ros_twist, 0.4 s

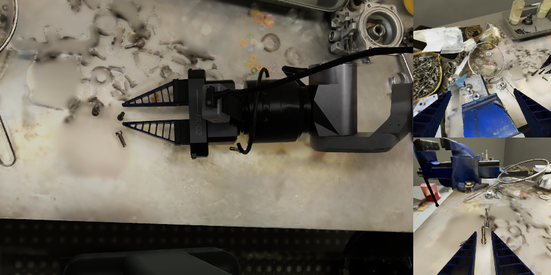R 271 124 29, -1 98 -19, 100 1 0, 25. L 242 422 228, 76 -30 -58, -38 -93 -2, 103. Camera 156 199 716, 11 -26 -96, -3 -97 26

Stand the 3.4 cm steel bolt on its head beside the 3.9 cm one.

right_twist: {linear: {x: 0.002, y: -0.023, z: 0.029}, angular: {x: 0.00, y: 0.00, z: 0.00}}
right_gripper: {position: 0.026}
left_twist: {linear: {x: 0.000, y: 0.000, z: 0.000}, angular: {x: 0.00, y: 0.00, z: 0.00}}
left_gripper: {position: 0.103}
